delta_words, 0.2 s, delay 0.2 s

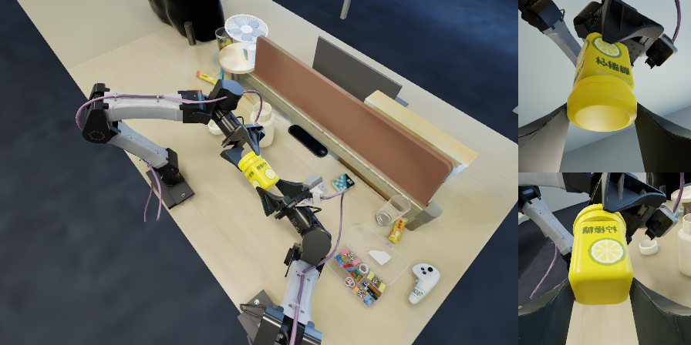R 19 594 312, -57 -25 78, 73 28 63, 53. L -31 573 378, 61 25 -75, 65 -71 28, 64. Camera 877, -1 86 51, 100 1 0

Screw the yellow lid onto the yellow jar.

R left 1 up 1 away 1 tipaway 0 close 41 L right 6 near 7 tipaway 19 cw 8 tipright 23 close 41
